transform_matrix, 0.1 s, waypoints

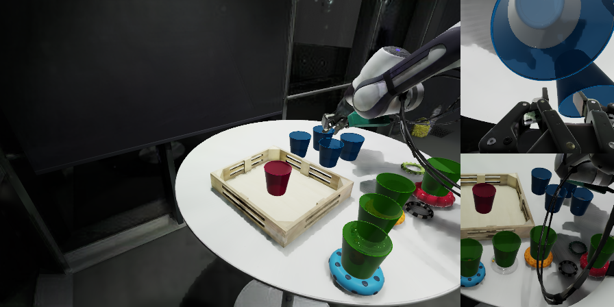R 807 -175 69, 48 -5 -88, 31 94 12, 40. Camera 286 563 448, 76 -42 -49, -51 -86 -4
matrix: -0.821 0.311 0.480 0.807 0.328 0.943 -0.050 -0.175 -0.468 0.116 -0.876 0.069; gripper: 0.040

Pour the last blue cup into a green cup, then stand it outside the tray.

matrix: -0.821 0.310 0.479 0.805 0.326 0.944 -0.051 -0.175 -0.468 0.115 -0.876 0.072
